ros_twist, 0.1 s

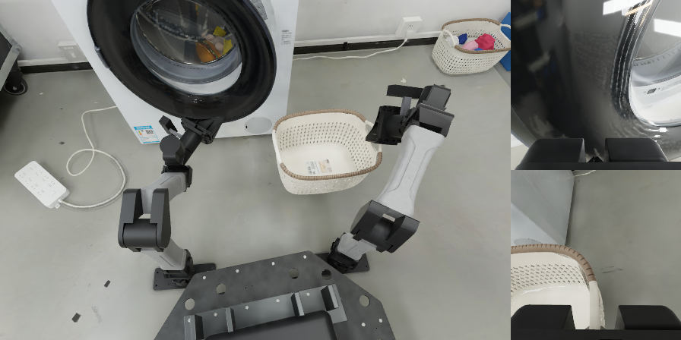R 287 -348 285, 68 20 -71, 2 -97 -26, 8. L 414 87 279, 78 -59 21, -26 -1 97, 0. Camera -180 18 950, 51 -3 -86, -8 -100 -2

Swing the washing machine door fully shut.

right_twist: {linear: {x: 0.000, y: 0.000, z: 0.000}, angular: {x: 0.00, y: 0.00, z: 0.00}}
right_gripper: {position: 0.000}
left_twist: {linear: {x: 0.110, y: -0.021, z: -0.004}, angular: {x: -0.02, y: 0.03, z: 0.32}}
left_gripper: {position: 0.000}
